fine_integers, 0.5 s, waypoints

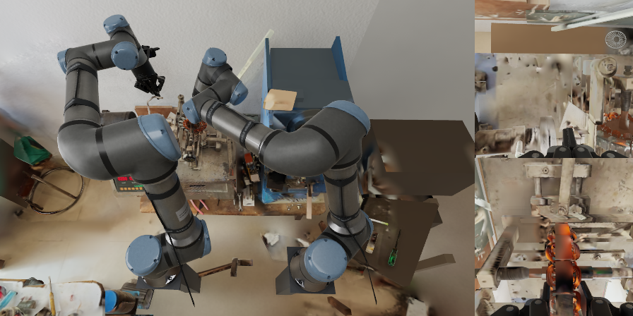R 570 187 412, -1 37 -93, -100 -5 -1, 31. L 620 337 475, -3 -17 -98, 5 -98 17, 0. Camera -149 -29 1244, 52 3 -85, 3 -100 -2
56953,18693,41225,-20612,19644,3907,3054,61955,33738,47465,29681,722,-545,0

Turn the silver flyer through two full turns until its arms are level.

56953,18693,41225,-20605,19653,3907,8,45282,32619,40265,29185,41,6352,0
